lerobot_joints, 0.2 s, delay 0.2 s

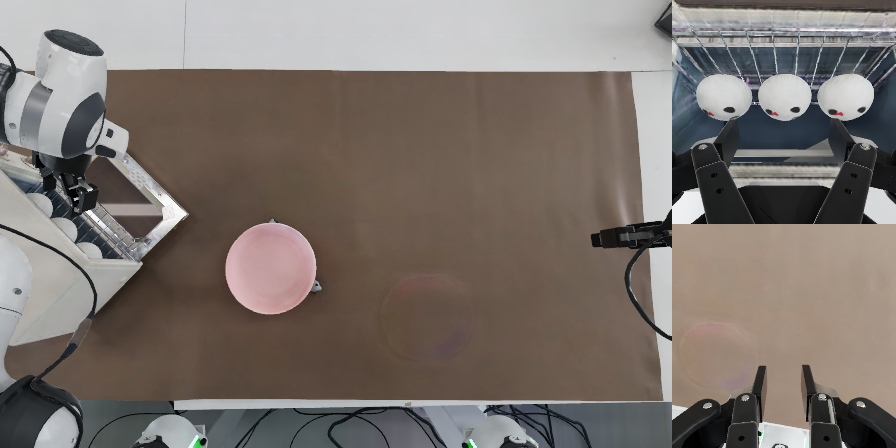R joints 74 -40 -61 -112 -26 93 17, 484 -433 308, -2 14 -99, 8 -99 -15, 29. L joints -3 37 -5 -71 33 71 39, 572 535 167, -55 51 -66, -68 -73 0, 74. Camera 448 -7 879, 11 0 -99, 0 -100 0
{"right_j1.pos": 73.7, "right_j2.pos": -40.1, "right_j3.pos": -60.7, "right_j4.pos": -111.9, "right_j5.pos": -26.3, "right_j6.pos": 92.8, "right_j7.pos": 16.5, "right_grip.pos": 33, "left_j1.pos": -3.4, "left_j2.pos": 36.7, "left_j3.pos": -4.6, "left_j4.pos": -71.4, "left_j5.pos": 32.7, "left_j6.pos": 70.8, "left_j7.pos": 39.3, "left_grip.pos": 84}

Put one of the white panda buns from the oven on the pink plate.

{"right_j1.pos": 73.8, "right_j2.pos": -40.1, "right_j3.pos": -60.8, "right_j4.pos": -111.7, "right_j5.pos": -26.2, "right_j6.pos": 93.1, "right_j7.pos": 16.5, "right_grip.pos": 33, "left_j1.pos": -3.3, "left_j2.pos": 36.5, "left_j3.pos": -4.6, "left_j4.pos": -71.7, "left_j5.pos": 32.6, "left_j6.pos": 71.2, "left_j7.pos": 39.2, "left_grip.pos": 84}
